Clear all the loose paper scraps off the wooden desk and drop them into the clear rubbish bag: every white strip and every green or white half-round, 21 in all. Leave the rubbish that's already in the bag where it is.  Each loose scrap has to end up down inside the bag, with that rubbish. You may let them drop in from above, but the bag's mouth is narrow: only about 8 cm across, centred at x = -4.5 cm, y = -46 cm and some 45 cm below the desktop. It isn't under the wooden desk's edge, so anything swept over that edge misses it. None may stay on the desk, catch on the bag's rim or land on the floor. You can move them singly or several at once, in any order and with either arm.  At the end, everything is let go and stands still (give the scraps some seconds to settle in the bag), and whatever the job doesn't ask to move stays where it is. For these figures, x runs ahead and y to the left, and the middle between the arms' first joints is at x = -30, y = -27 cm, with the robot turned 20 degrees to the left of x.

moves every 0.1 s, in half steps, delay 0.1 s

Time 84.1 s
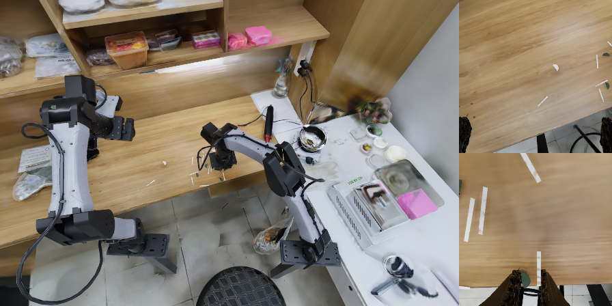C558 R498724371496600504598503520017 L416653366503588548600500494094

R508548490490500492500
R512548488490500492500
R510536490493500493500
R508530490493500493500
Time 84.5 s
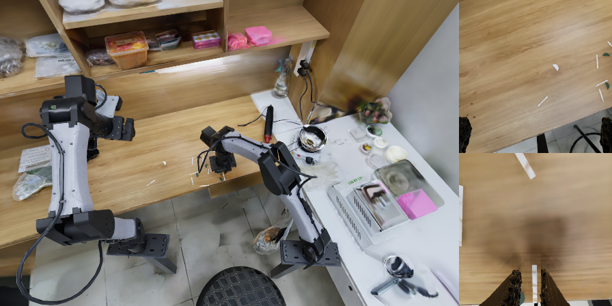C558 R499731370500600500598500520017 L416653366503588548600500494094

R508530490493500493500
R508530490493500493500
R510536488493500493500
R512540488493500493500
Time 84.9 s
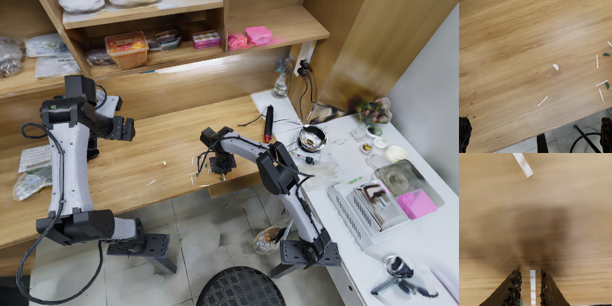C558 R499731370502600498598499520017 L416653366503588548600500494094

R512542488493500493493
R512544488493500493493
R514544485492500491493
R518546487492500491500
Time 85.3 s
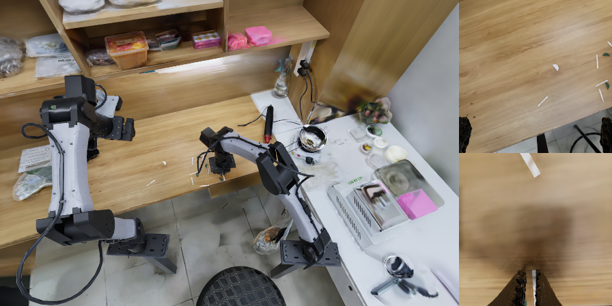C558 R498731370500600498598500520007 L416653366503588548600500494094

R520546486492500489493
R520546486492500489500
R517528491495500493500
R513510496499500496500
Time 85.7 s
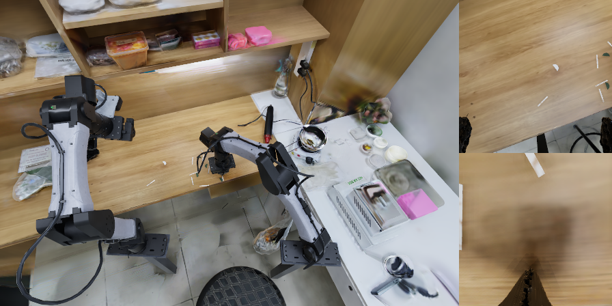C558 R498731370500600498598501520002 L416653366503588548600500494094

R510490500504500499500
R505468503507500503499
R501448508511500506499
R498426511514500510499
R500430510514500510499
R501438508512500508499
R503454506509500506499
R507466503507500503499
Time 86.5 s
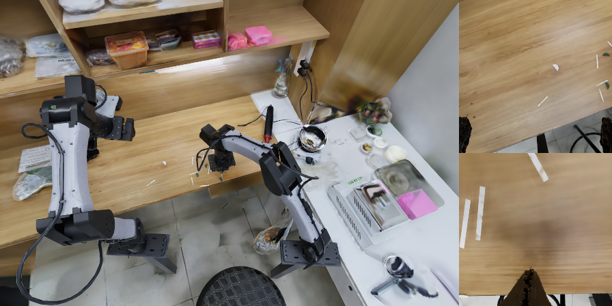C558 R497727371497600501598503520002 L416653366503588548600500494094

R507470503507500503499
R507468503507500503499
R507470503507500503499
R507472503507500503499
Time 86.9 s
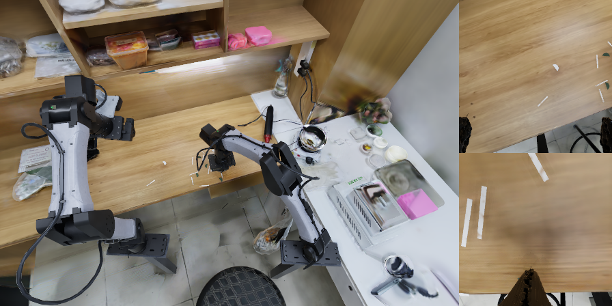C558 R497725371496600502598503520002 L416653366503588548600500494094

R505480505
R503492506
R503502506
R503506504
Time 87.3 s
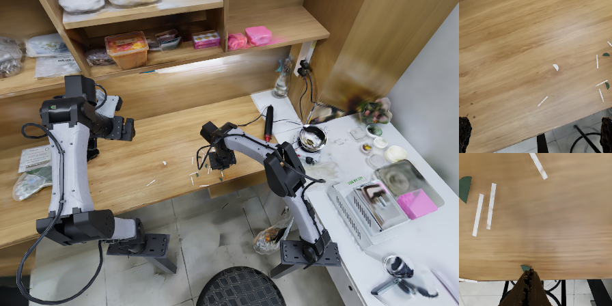C558 R498722371495600504598504520002 L416653366503588548600500494094

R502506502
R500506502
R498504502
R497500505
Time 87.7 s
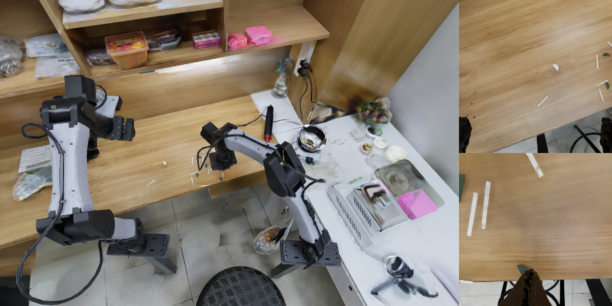C558 R498723370496600503598503520002 L416653366503588548600500494094

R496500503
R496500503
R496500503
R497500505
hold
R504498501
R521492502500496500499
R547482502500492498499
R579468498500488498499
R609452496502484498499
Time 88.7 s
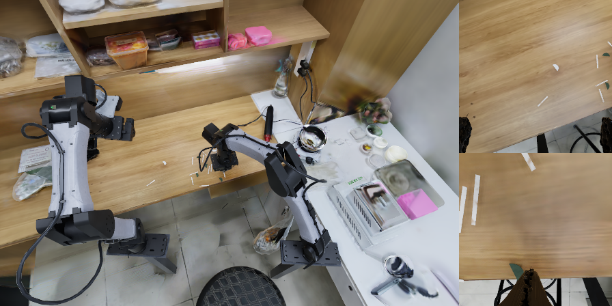C558 R503723369498600502597502522002 L416653366503588548600500494094

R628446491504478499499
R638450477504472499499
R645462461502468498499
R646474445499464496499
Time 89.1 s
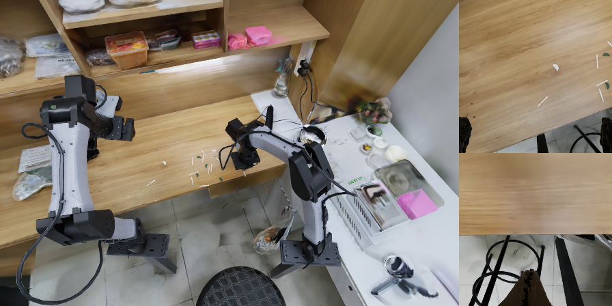C558 R527715365498600502596501529002 L416653366503588548600500494094

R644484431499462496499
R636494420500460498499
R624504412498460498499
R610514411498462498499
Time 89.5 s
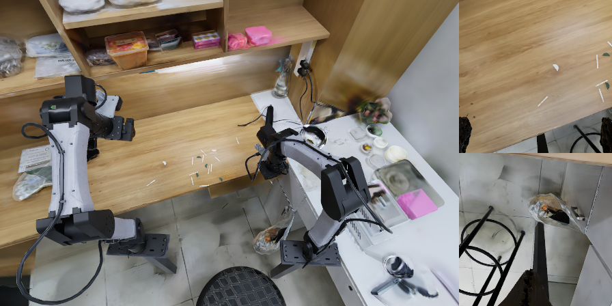C558 R551712352500600500591500542002 L416653366503588548600500494094

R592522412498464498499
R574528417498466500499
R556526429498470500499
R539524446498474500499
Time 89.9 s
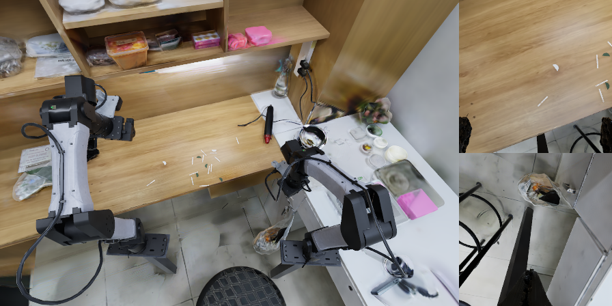C558 R565716337501600499585500553002 L416653366503588548600500494094

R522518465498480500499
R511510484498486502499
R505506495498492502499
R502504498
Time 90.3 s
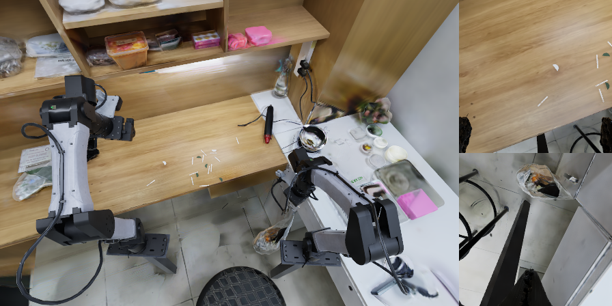C558 R568717333501600499581500558002 L416653366503588548600500494094

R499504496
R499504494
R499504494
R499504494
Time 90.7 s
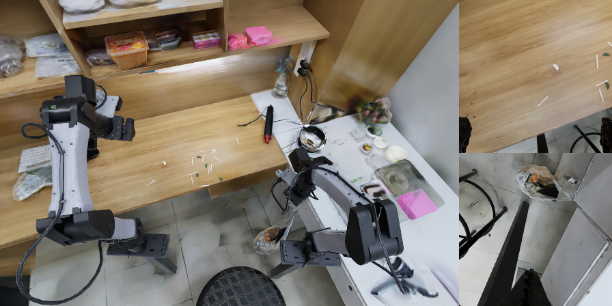C558 R568718333501600499580500559002 L416653366503588548600500494094

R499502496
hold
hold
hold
